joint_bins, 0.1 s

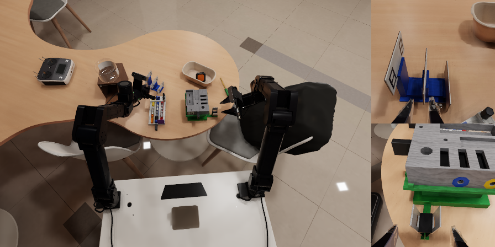R joints -10 122 87 -67 -62 -106, 381 -218 80, 2 88 -47, 100 -3 0, 48. L joints -12 119 67 27 17 9, 538 149 82, 79 -45 -42, -49 -87 0, 15. Camera -139 -7 927, 47 -2 -88, -7 -100 -1

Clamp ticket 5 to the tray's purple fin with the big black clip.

130 130 127 131 127 131 141 127 134 132 130 127 128 38
